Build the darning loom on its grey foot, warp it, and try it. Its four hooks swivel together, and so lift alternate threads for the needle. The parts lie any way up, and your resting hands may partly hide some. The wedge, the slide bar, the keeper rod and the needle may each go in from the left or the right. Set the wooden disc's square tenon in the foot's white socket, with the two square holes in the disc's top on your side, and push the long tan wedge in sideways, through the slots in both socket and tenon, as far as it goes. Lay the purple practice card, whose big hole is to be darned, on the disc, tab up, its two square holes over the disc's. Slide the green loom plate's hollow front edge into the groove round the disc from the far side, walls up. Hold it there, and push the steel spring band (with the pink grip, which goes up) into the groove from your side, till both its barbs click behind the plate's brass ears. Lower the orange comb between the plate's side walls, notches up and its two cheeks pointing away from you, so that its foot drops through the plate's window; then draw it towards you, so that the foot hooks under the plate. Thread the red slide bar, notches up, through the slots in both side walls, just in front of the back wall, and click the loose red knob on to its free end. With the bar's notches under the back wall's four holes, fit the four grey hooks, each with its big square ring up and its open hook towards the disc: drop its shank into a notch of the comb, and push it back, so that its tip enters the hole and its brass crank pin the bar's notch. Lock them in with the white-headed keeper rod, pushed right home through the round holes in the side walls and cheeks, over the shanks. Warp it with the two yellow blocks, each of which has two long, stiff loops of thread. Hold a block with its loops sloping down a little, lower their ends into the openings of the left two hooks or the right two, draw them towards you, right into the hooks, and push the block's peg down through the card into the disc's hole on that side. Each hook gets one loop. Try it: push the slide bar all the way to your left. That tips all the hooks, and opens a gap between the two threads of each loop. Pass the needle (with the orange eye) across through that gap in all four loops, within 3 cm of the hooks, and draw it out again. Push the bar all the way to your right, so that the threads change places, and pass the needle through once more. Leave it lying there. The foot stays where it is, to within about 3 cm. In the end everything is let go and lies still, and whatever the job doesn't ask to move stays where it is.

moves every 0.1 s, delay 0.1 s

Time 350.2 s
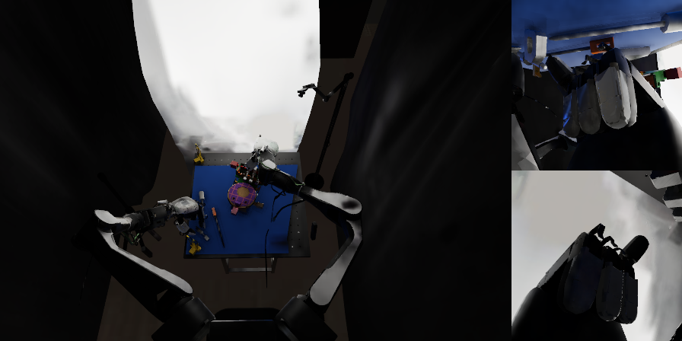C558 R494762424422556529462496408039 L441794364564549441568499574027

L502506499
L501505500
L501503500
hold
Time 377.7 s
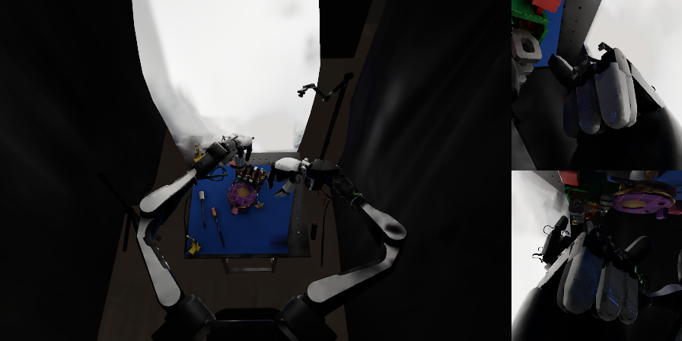C558 R513759392425532442559494420025 L487768427558576469537509592034

R472488528506491494500 L500483499
R472488529508489492500 L500478499
R476489522506491495500 L501481500
R482493509502495499500 L507481509506501496496
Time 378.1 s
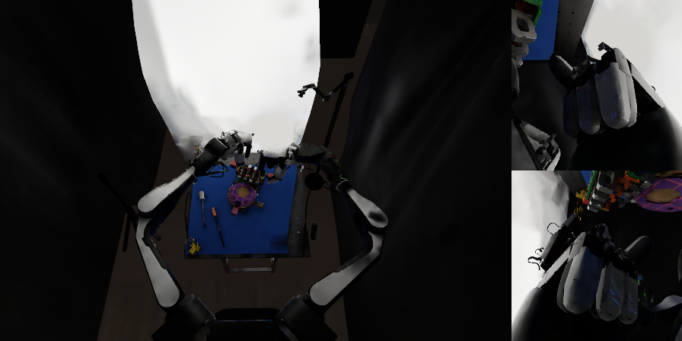C558 R506755403435544438567495426025 L487761427558576470537509593034

R490498500 L512478518513503493500
R498501499 L504483522517505495500
L494489522519506497500
L478502516516505502500
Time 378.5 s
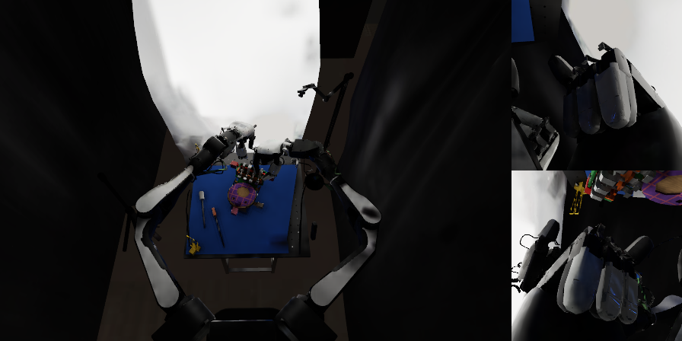C558 R503754403436544437569495427025 L490754434562576481543487589034

L466513511513503506500
L468515507509501506500
L468516504508501508500
L468516502508502509500
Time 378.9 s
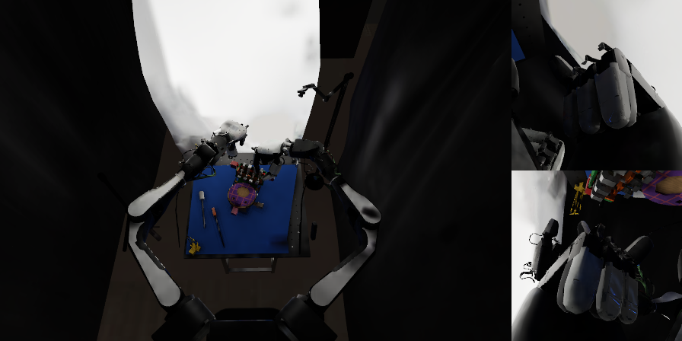C558 R504754404436544437569495427025 L478760438554584492547477585034

L467518500508503509500
L477512499504501506500
L476512497503502507500
L472514495505504509500
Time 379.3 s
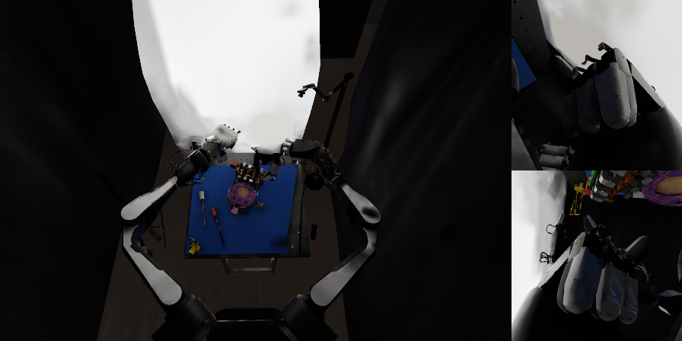C558 R504754403436544437569495427026 L468765438545589498553476581034

L469519493504504510500
L464520491504504511500
L464518490504505512500
L467516490504505511500
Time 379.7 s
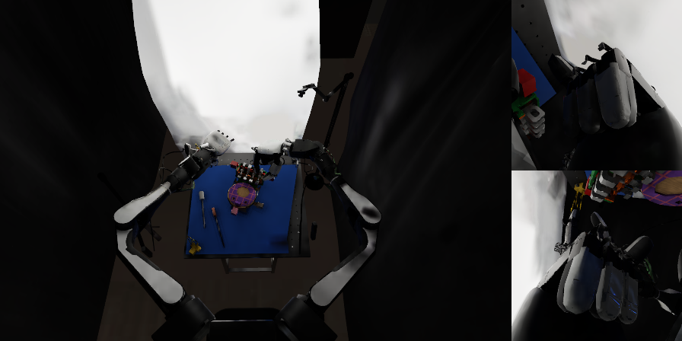C558 R504754403436544437569495427026 L456772435531595501561479576034

L469516488503506511500
L469517485502508512500
L474514486501507510500
L473513484502508511500
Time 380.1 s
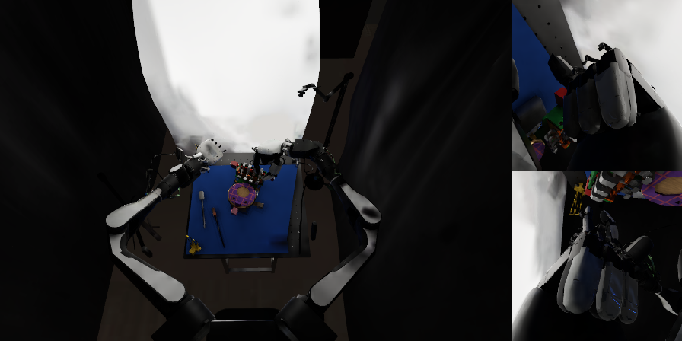C558 R504754403436544437569495427026 L445779431516599502571486569034

L473514481501510512500
L480512484500508508500
L480511482500510508500
L481513477500514509500
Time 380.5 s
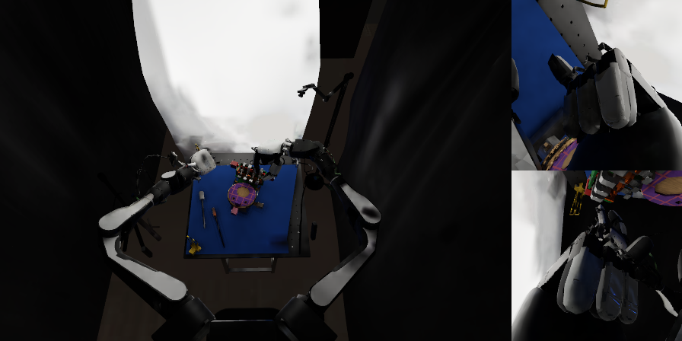C558 R504754403436544437569495427026 L437783425504600503581495559034

L485514472500517509500
L490513471499517507500
L500510471498517503500
L506508475498515500500
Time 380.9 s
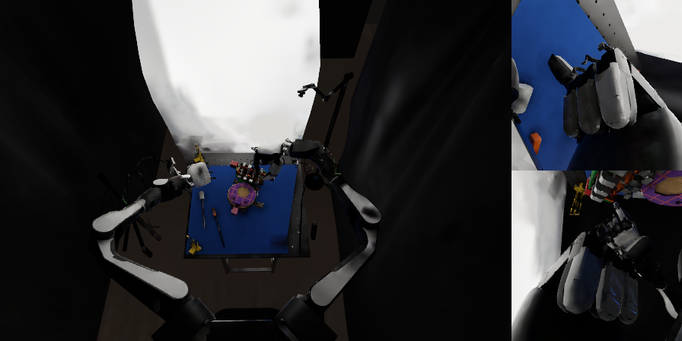C558 R504754403436544437569495427026 L434788414496600502592503538034

L507506481498512498500
L508504486498509498500
L508502489498507498500
L507502491498506498500
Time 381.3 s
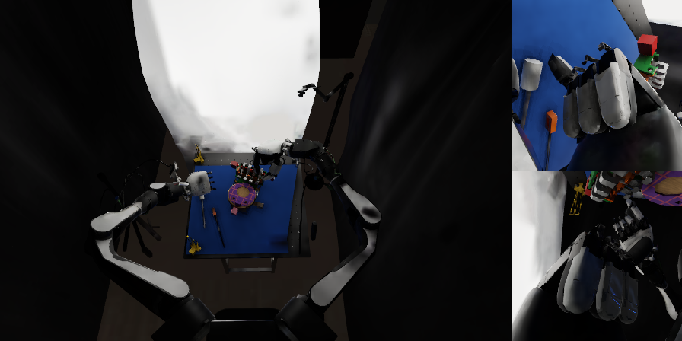C558 R504754403436544437569495427026 L437790408498600501597501525034

L506502493499505498500
L506501494499504498500
L505502494499504499500
L505502495499504499500
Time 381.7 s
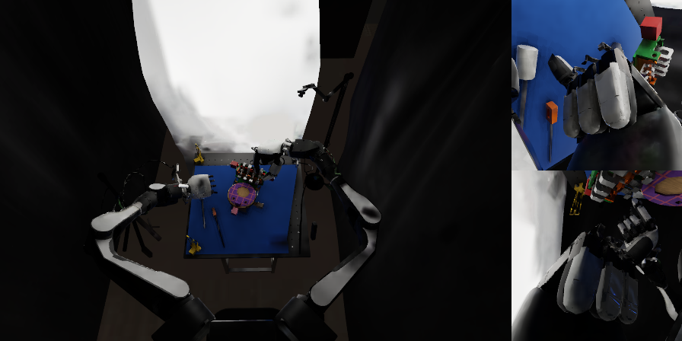C558 R504754403436544437569495427026 L439790405501600499598499519034

L505502495499503498500
L503501497
L502501498
hold
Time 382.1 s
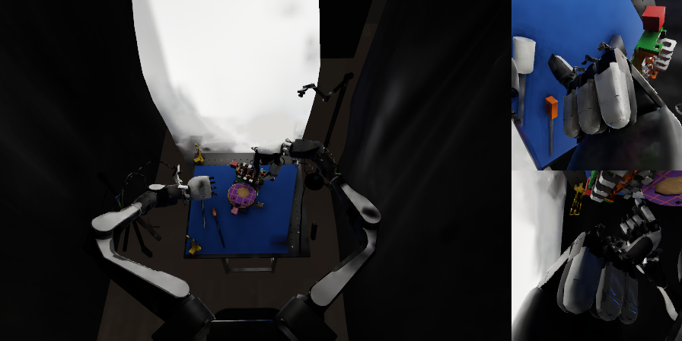C558 R504754403436544437569495427026 L440791404502600498599498517034

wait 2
L502508500500501500500
L503515500
L503518499
L503516498
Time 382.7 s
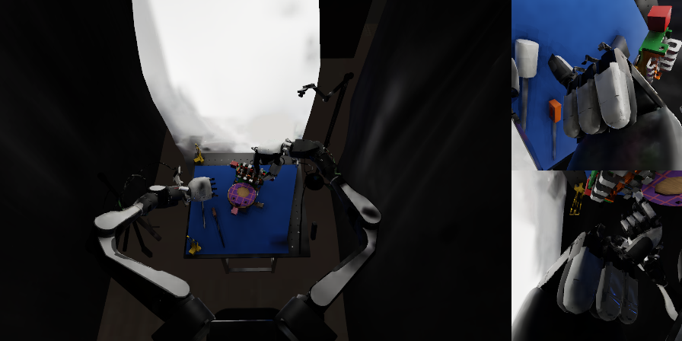C558 R504754403436544437569495427026 L440795404502600499599498516034

L502513499
L502510499
L501508500
L501507500
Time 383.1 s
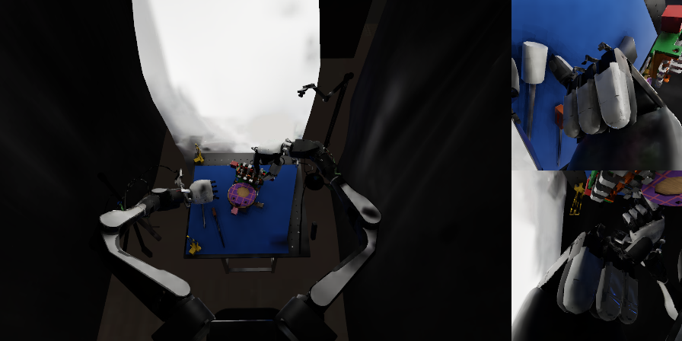C558 R504754403436544437569495427026 L441798404503600498599498516034

L501505500
L502505499
L502505499499501501468
L502505499499501501468
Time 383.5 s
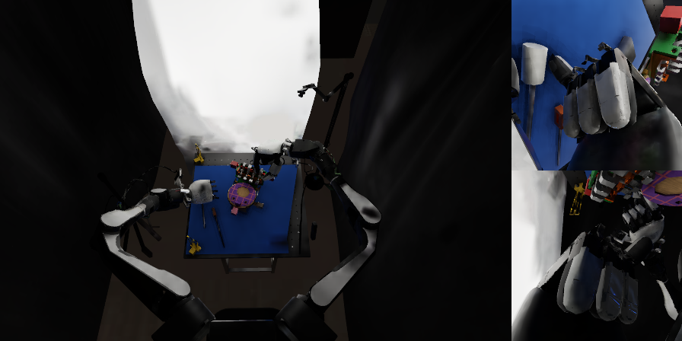C558 R504754403436544437569495427026 L440799404503600498599497516021

L502503499500501501481
L501502499500500501486
L501502499499500500486
L500502499499500500486
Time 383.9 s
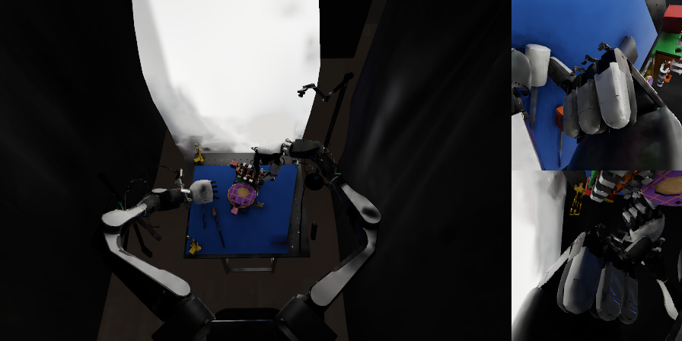C558 R504754403436544437569495427026 L441799404503600498599497516018

L500492500
L499483500
L498476501
L496471503
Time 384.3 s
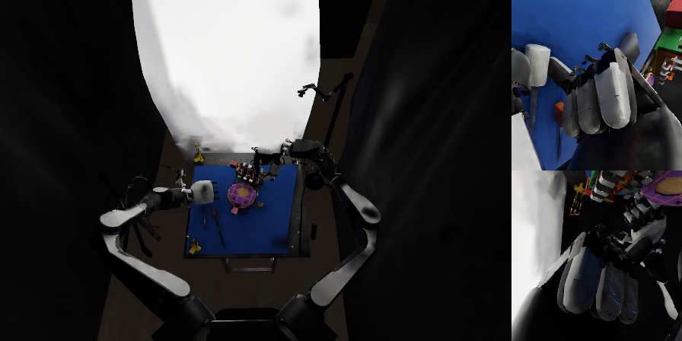C558 R504754403436544437569495427026 L442796403502600496599499514017

L495480503
L497489503
L497495502
L498496501
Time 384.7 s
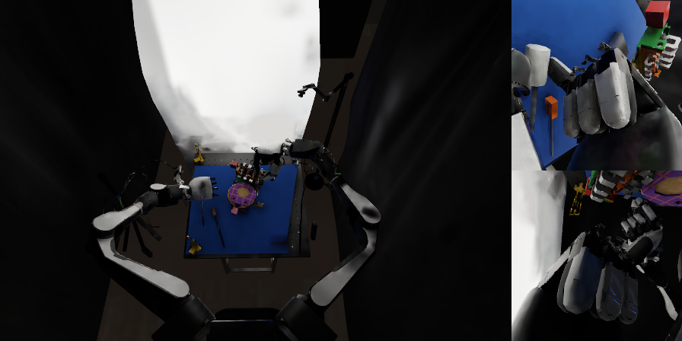C558 R504754403436544437569495427026 L441792404502600497599499515017

L499497500
L499497501
L499497501
L499498501
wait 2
